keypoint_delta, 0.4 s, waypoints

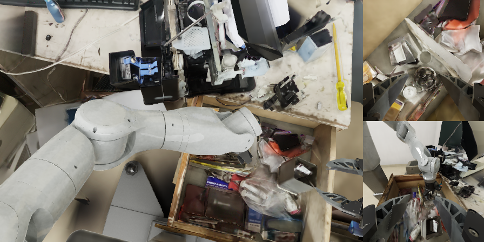R 317 651 81, -79 47 39, 44 -1 90, 55. L 169 925 223, 16 98 9, 51 0 -86, 68. Camera 786, 0 95 31, 100 0 0

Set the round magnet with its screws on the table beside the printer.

R501501500500498504496499496 L499507500500501495496500503
